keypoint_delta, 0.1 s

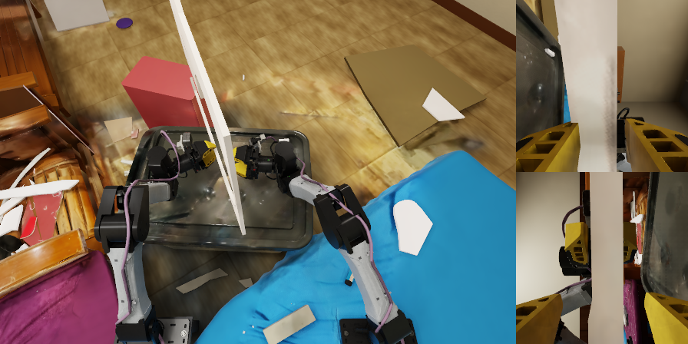R -94 757 446, -99 1 10, 1 100 -2, 66. L -163 757 492, 87 2 49, 1 -100 3, 35. Camera 878, -1 88 47, 100 1 0

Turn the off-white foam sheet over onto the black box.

R493501501500496500500505499 L500500500500525499500475501
